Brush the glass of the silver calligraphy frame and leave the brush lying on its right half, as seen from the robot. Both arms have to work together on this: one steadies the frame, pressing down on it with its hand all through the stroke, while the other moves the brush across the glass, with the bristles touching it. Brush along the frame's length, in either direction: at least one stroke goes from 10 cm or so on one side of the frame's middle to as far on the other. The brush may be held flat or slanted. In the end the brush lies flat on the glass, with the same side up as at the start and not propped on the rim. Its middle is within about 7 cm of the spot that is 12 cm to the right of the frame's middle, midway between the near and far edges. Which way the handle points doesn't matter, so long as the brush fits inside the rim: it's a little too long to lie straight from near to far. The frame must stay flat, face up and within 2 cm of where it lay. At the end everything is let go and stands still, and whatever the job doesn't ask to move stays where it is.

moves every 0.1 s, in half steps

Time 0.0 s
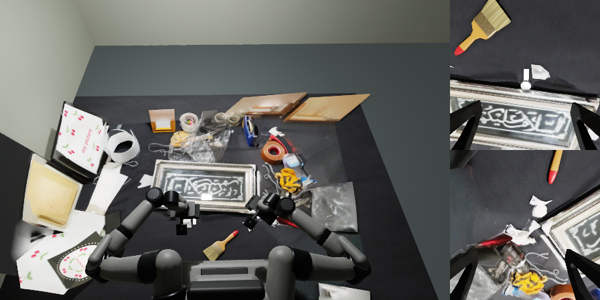C556 R545799358499600499423500564089e608739293 L462800358503600497400503496089e405741296

R493514500495502504464
R482530499490504508464
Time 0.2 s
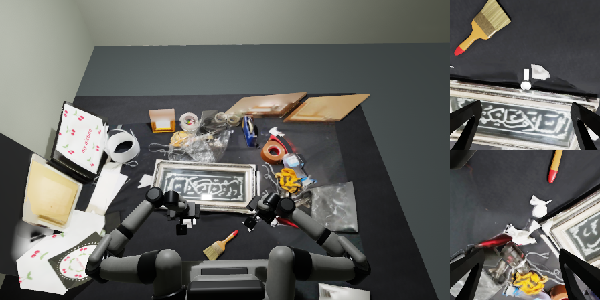C556 R545800359499600498424500565067e608740293 L462800358503600497400503496089e405741296

R472552500485508514477
R459568494482510519500e478526522
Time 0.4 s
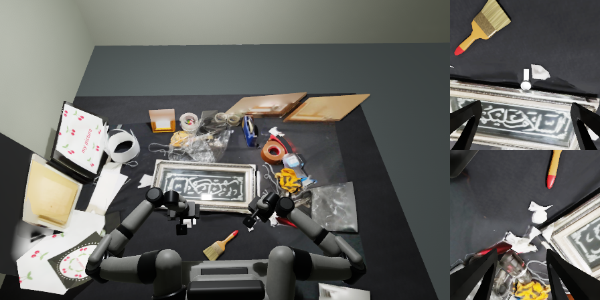C556 R543806359494600493426501567051e606743294 L462800358503600497400503496089e405741296

R463560496483508518500e481512524
R466550503485508517500
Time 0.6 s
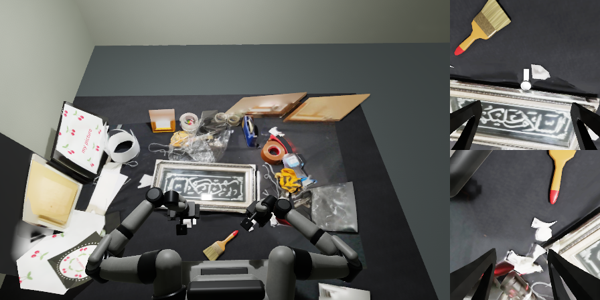C556 R541813356490598485428503569053e605745296 L462800358503600497400503496089e405741296

R460546516489510519500
R455562501484510523500
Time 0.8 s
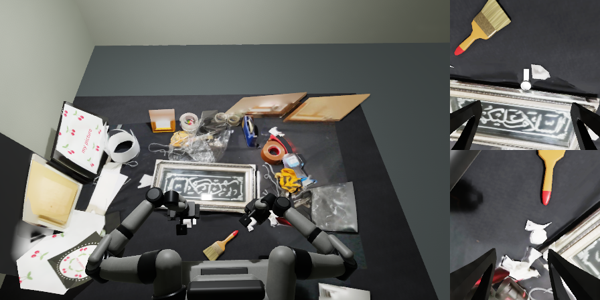C556 R538818359483597482432501573053e602749298 L462800358503600497400503496089e405741296

R454568496481510524500e469542517
R454566499484510523500e467538520
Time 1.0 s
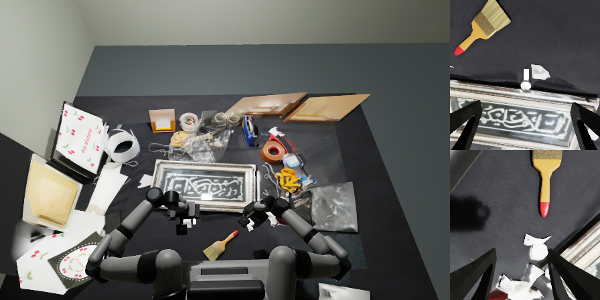C556 R535824359477595478434502575053e600753298 L462800358503600497400503496089e405741296

R455560501485508521500
R451558504486508524500
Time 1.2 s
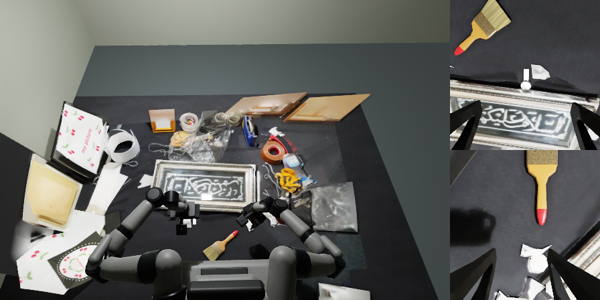C556 R532832359469591473437502578053e595758300 L462800358503600497400503496089e405741296

R451562501485510526500
R453564500486512524500
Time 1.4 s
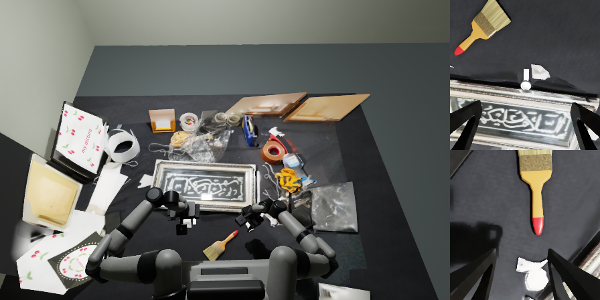C556 R529839359462587469440502580053e591763301 L462800358503600497400503496089e405741296

R455554501487510522500
R459542503491508520500
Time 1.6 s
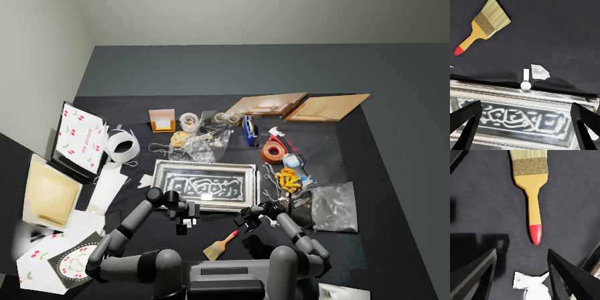C556 R526844359456583467443502582053e587767302 L462800358503600497400503496089e405741296

R463534504494506518500
R468526502495506516500e471514513
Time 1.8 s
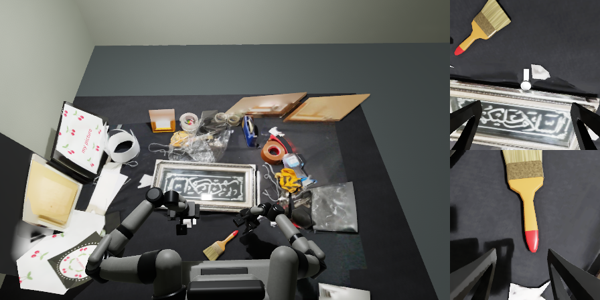C556 R524848359451580466445501583053e584770303 L462800358503600497400503496089e405741296

R473522503495506513500e475510515
R481512500498502508500
